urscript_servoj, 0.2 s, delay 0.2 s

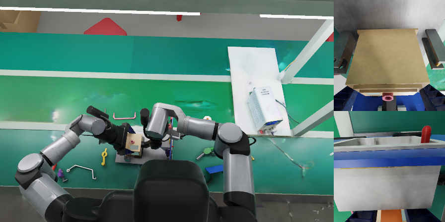R joints -86 -24 73 -82 -78 80 79, 357 40 138, 1 1 -100, -100 4 -1, 38. L joints -44 61 -50 -88 100 60 -20, 361 150 89, -2 -51 -86, 100 -5 0, 91. Camera 30 -11 1227, 41 0 -91, 3 -100 1
servoj([-1.4996, -0.4224, 1.2783, -1.4381, -1.3632, 1.3962, 1.3859]) # right
rq_move(161) # right
servoj([-0.7633, 1.0565, -0.8710, -1.5409, 1.7371, 1.0496, -0.3441]) # left
rq_move(31) # left

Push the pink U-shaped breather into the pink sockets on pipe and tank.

servoj([-1.4997, -0.4256, 1.2765, -1.4431, -1.3625, 1.3970, 1.3874]) # right
rq_move(129) # right
servoj([-0.7642, 1.0579, -0.8695, -1.5466, 1.7350, 1.0498, -0.3492]) # left
rq_move(3) # left
